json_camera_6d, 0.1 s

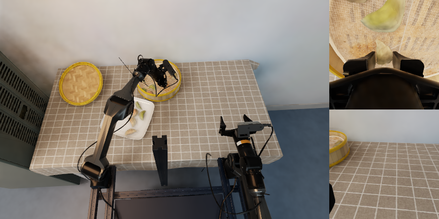R 306 41 838, -4 -73 68, 100 -7 -1, 100. L -5 -161 1096, 37 26 89, -47 -78 42, 31. Camera 936, -1 -48 -88
{"right": {"position": [0.306, 0.041, 0.838], "rotation": [-0.054, -0.680, -0.731, 0.998, -0.070, -0.009], "gripper": 0.100}, "left": {"position": [-0.005, -0.161, 1.096], "rotation": [-0.803, 0.572, 0.168, -0.467, -0.778, 0.420], "gripper": 0.031}}

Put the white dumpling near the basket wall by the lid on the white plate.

{"right": {"position": [0.306, 0.041, 0.838], "rotation": [-0.054, -0.680, -0.731, 0.998, -0.070, -0.009], "gripper": 0.100}, "left": {"position": [-0.006, -0.162, 1.091], "rotation": [-0.802, 0.575, 0.164, -0.468, -0.774, 0.426], "gripper": 0.026}}
